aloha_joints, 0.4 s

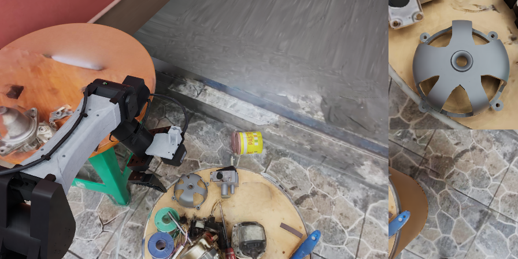R joints -14 77 97 -84 -6 -12, 274 -360 292, 45 0 -90, -1 -100 0, 98. L joints -18 143 130 -80 39 96, 415 67 66, -25 -58 -78, -93 38 1, 98. Camera 100 18 705, 55 -1 -83, -2 -100 0
[-0.312, 2.500, 2.261, -1.403, 0.680, 1.672, 1.00, -0.238, 1.347, 1.689, -1.460, -0.103, -0.209, 1.00]

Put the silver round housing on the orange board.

[-0.352, 2.462, 2.164, -1.327, 0.717, 1.575, 1.00, -0.238, 1.347, 1.689, -1.460, -0.103, -0.209, 1.00]
